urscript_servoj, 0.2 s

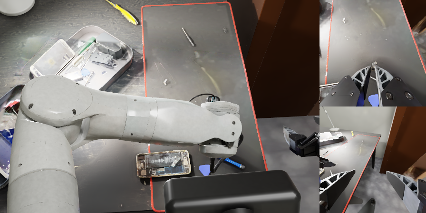R joints -117 -79 122 -134 -2 49 48, 354 -291 130, 78 24 -58, 29 -96 -2, 80. L joints 10 -80 19 -97 -140 -2 70, 389 -74 44, 42 -7 -91, -14 -99 1, 9. Camera -38 73 910, 52 -3 -86, -6 -100 0
servoj([-2.0492, -1.3788, 2.1372, -2.3394, -0.0386, 0.8551, 0.8408]) # right
rq_move(0) # right
servoj([0.1665, -1.3986, 0.3379, -1.6947, -2.4460, -0.0336, 1.2298]) # left
rq_move(226) # left

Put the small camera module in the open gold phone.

servoj([0.1602, -1.3569, 0.3512, -1.7515, -2.4315, -0.0519, 1.2336]) # left
rq_move(239) # left
